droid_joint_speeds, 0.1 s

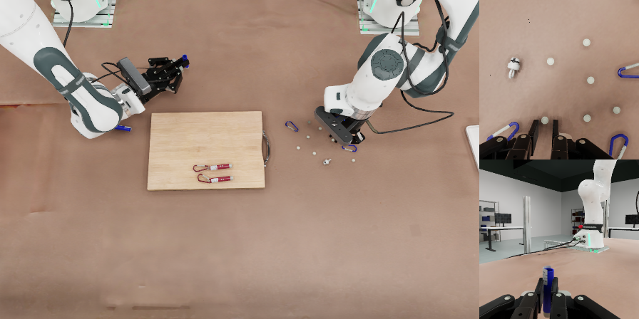R joints 2 43 17 -125 63 95 -164, 256 -146 86, -63 77 1, 77 63 -1, 13. L joints -5 21 -17 -140 13 164 16, 457 309 13, 6 -8 -99, -77 -64 0, 20. Camera 872 23 1030, -32 0 -95, -1 100 0

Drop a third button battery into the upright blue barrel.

[0.00, 0.00, 0.00, 0.00, 0.00, 0.00, 0.00, 1.00, 0.09, -0.10, -0.11, 0.06, -0.08, -0.15, 0.05, 0.78]
